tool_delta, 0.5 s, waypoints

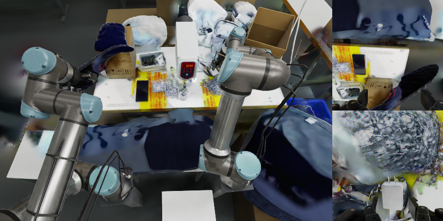R 319 1039 905, -18 98 8, -87 -12 -48, 54. L -364 673 517, -4 89 45, -100 0 -8, 88. Camera 1096, -2 87 49, 100 2 0

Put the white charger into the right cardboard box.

R500501530497499503499 L500500500
